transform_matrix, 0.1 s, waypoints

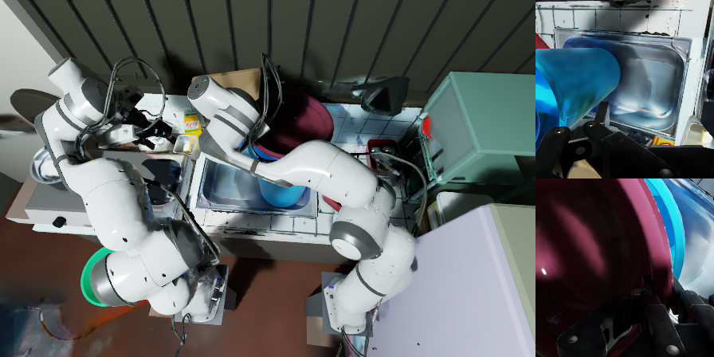R 435 111 455, 22 -33 -92, -52 75 -40, 19. L 375 407 485, 1 -41 -91, -3 91 -41, 89. Camera -109 25 1225, 46 3 -89, 7 -100 0
right matrix: -0.822 -0.523 0.224 0.435 -0.569 0.755 -0.326 0.111 0.002 -0.395 -0.919 0.455; gripper: 0.019
left matrix: -0.999 -0.032 0.011 0.375 -0.034 0.912 -0.410 0.407 0.003 -0.410 -0.912 0.485; gripper: 0.089

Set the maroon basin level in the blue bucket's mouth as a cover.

right matrix: -0.820 -0.527 0.222 0.433 -0.572 0.754 -0.323 0.108 0.003 -0.392 -0.920 0.425; gripper: 0.000
left matrix: -0.999 -0.033 0.012 0.376 -0.035 0.911 -0.410 0.407 0.003 -0.410 -0.912 0.486
